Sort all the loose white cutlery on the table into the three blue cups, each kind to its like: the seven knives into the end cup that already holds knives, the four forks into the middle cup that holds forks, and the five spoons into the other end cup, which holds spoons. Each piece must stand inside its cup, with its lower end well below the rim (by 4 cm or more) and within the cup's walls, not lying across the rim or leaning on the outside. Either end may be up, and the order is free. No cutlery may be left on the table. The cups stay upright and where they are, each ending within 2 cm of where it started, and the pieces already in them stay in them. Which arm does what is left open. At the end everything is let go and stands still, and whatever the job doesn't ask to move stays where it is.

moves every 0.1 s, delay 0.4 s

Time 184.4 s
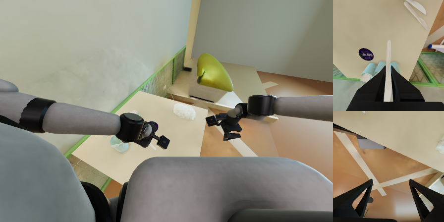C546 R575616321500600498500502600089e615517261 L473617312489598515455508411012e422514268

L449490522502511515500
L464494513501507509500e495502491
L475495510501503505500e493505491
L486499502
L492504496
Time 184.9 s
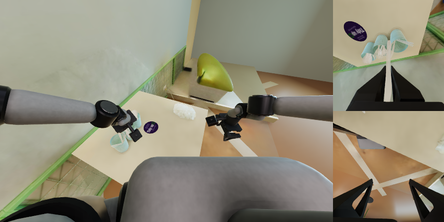C546 R575616321500600498500502600089e615517261 L445611327466590528433497426012e424505259

L496502497
L497501497
L497501497
L497501498
L498501499
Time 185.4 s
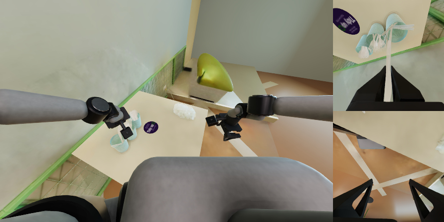C546 R575616321500600498500502600089e615517261 L435608332460586532427492432012e422505256

L498501498
L499501499
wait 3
L496512497501504505500
L492525495502507510500
L495542488500506507500
L500548489500505504500
L502543491500503501500e492530518
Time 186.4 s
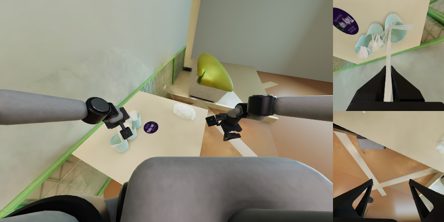C546 R575616321500600498500502600089e615517261 L433609332458585533428491432012e422506257

L504537490e491529511
L500531489
L498530489
L501526494
L505524494
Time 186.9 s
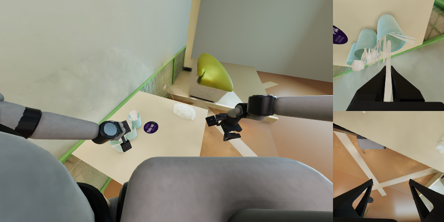C546 R575616321500600498500502600089e615517261 L431628328453580537424484437012e421516267

L504513498501502499514e497513501
L504505500501502499514e496507497
L502500501500500499509
hold
L502499501
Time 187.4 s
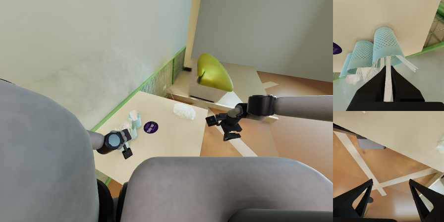C546 R575616321500600498500502600089e615517261 L429640324452580536425483436014e420525272

L502499501
hold
hold
hold
hold
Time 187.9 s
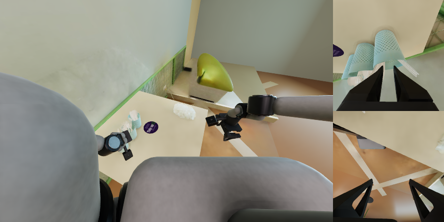C546 R575616321500600498500502600089e615517261 L430641323453580536424484437025e419527271

hold
L503486498500498498500
L505473496500496496500
L510467491500491490508
L514470484499486484508
L525486477499483479500
L531499473500481477500
